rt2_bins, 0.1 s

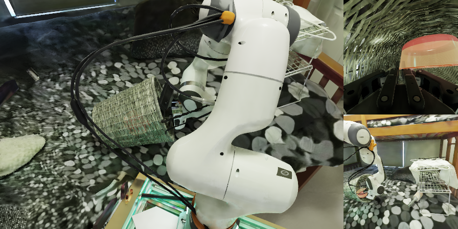R 338 430 85, -18 93 -33, -98 -20 -5, 7. Camera -262 7 857, 61 27 -74, 41 -91 0

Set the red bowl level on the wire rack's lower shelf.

0 133 120 131 129 128 128 255
